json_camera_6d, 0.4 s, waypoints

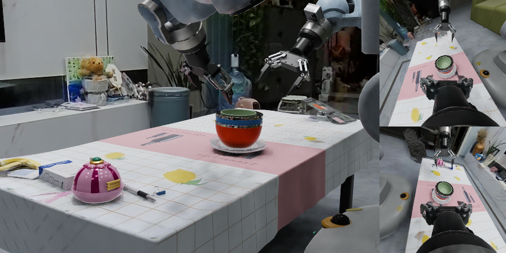R 225 -103 1204, -61 77 -20, -69 -39 61, 99. L 60 -71 1039, 33 58 75, 69 39 -61, 100. Camera 281, 0 -98 -19
{"right": {"position": [0.225, -0.103, 1.204], "rotation": [-0.390, -0.508, -0.768, -0.687, -0.394, 0.610], "gripper": 0.099}, "left": {"position": [0.060, -0.071, 1.039], "rotation": [0.646, -0.714, 0.269, 0.689, 0.395, -0.607], "gripper": 0.100}}

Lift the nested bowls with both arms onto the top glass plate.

{"done": true}
